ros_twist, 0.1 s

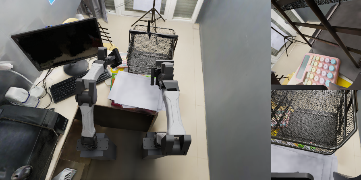R 334 -213 217, 73 0 -68, 0 -100 0, 74. L 597 69 91, 60 -63 -50, -80 -38 -47, 56. Camera -121 -48 984, 46 -2 -89, -2 -100 1

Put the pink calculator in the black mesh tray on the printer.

right_twist: {linear: {x: 0.000, y: 0.000, z: 0.000}, angular: {x: 0.00, y: 0.00, z: 0.00}}
right_gripper: {position: 0.074}
left_twist: {linear: {x: 0.021, y: -0.016, z: -0.056}, angular: {x: 0.04, y: 0.04, z: -0.01}}
left_gripper: {position: 0.056}
